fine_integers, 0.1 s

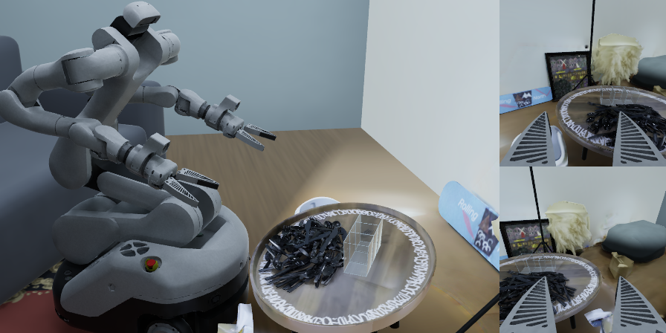R 343 -259 273, 94 0 -34, 0 -100 -1, 119. L 340 261 266, 93 1 -36, 1 -100 1, 118. Base. Camera 983 -1586 889, -34 88 -34, 93 36 0
34297,-25855,27287,-25682,95,-17987,11875,33998,26059,26599,25863,200,17811,11847,0,0,0

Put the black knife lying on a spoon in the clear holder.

34297,-25855,27288,-25682,95,-17987,11853,33998,26060,26599,25863,200,17811,11846,645,-782,25
